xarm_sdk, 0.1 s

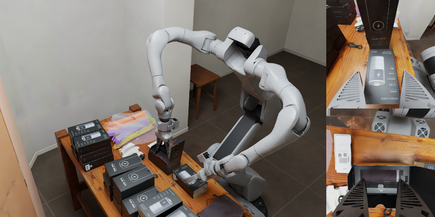R 385 -132 89, 0 0 -100, -11 99 -1, 89. L 363 110 96, 2 -66 -75, -100 -4 0, 113. Base. Head 0 49. Camera 1180 1017 1353, -47 -68 -56, -83 56 0
right.set_servo_cartesian([385.0, -131.8, 88.8, -179.7, 0.2, -173.4])
right.set_gripper_position(631)
left.set_servo_cartesian([363.3, 110.4, 95.8, -180.0, -41.6, -87.9])
left.set_gripper_position(802)
base.move(0.0, 0.0, 0.0)
head.move(0.0, 49.2)

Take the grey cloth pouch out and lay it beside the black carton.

right.set_servo_cartesian([384.3, -130.4, 86.1, -180.1, 0.2, -173.2])
right.set_gripper_position(601)
left.set_gripper_position(811)
base.move(-0.1, 0.0, 0.0)
head.move(0.0, 49.0)
